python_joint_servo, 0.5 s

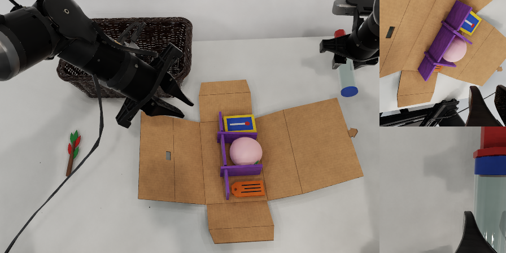R joints 1 122 -86 -2 43 7, 476 -308 71, 27 -3 -96, -12 -99 -1, 32. L joints -20 100 -71 -42 59 -33, 304 43 185, -1 -65 -76, 54 -64 54, 18. Camera 6 11 625, 50 4 -86, -1 -100 -5
right.servo_j([0.022, 2.127, -1.507, -0.041, 0.751, 0.130])
right.gripper.move(0.032)
left.servo_j([-0.349, 1.741, -1.241, -0.729, 1.026, -0.573])
left.gripper.move(0.018)

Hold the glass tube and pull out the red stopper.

right.servo_j([0.010, 1.850, -1.311, -0.070, 0.698, 0.082])
right.gripper.move(0.021)
left.servo_j([-0.415, 1.738, -1.169, -0.947, 0.968, -0.304])
left.gripper.move(0.036)
